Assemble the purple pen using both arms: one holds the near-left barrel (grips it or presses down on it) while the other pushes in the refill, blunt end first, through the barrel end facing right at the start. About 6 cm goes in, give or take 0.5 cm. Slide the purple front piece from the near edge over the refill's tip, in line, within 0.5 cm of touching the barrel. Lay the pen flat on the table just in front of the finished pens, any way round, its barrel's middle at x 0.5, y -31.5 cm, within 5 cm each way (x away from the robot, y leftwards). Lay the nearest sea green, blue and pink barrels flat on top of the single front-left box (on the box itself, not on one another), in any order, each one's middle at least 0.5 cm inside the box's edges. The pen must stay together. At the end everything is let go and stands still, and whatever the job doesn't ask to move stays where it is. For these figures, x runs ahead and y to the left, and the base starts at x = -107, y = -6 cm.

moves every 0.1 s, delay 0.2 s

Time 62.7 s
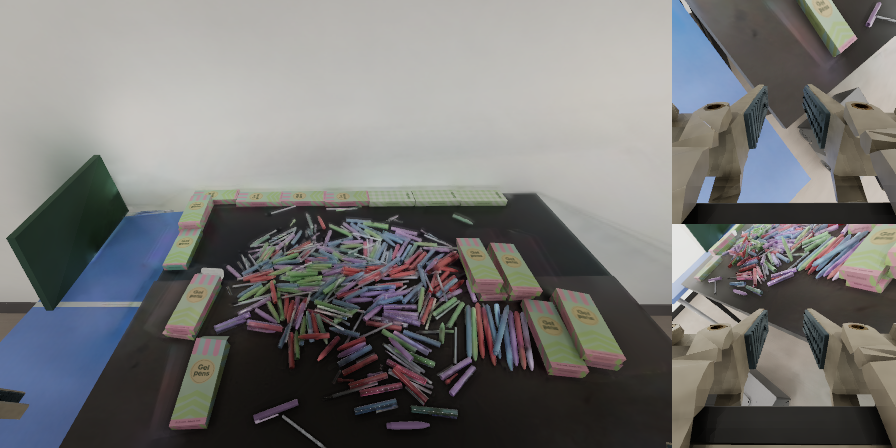C538 R605625285436556552576536554030e671529207 L374626307550584523575471440030e314551229 E500538

B520503500
B520503500
B520503500
B520503500
B520503500
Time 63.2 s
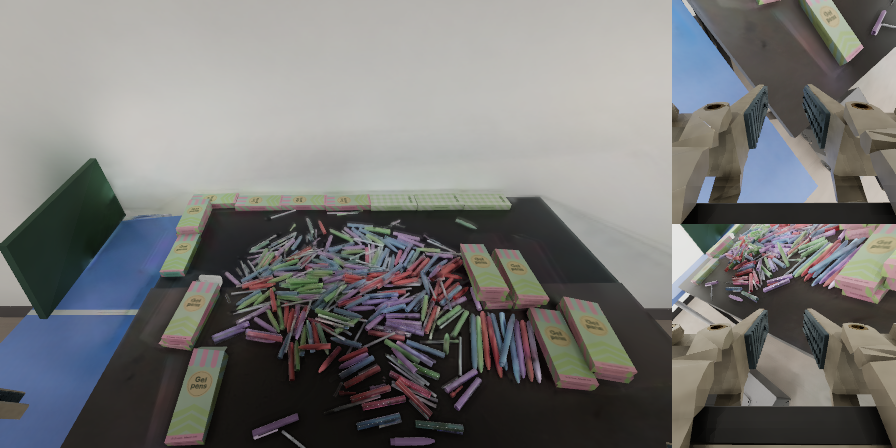C538 R611628283435556552575536555030e678533206 L380630302550584524576471441030e321554223 E500538

B514502500
B509501500
hold
hold
hold
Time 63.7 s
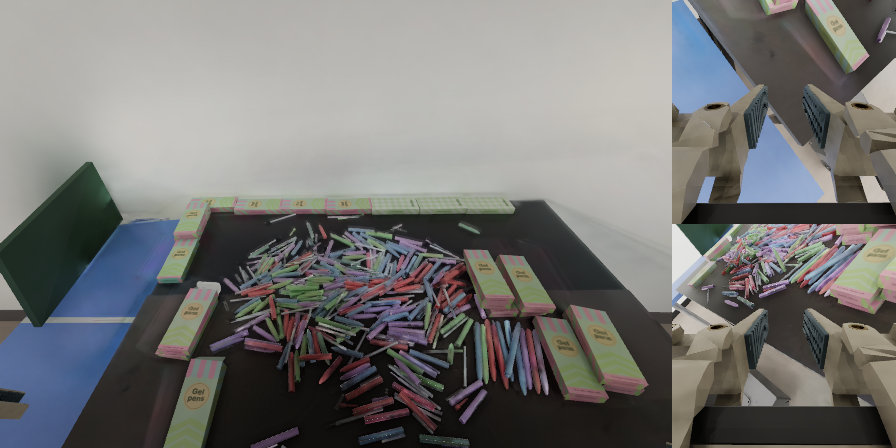C538 R612628284435556552575536555030e679533207 L381630303550584524576471441030e322555225 E500543

E500680
E500680
E500636
E500566
E500516
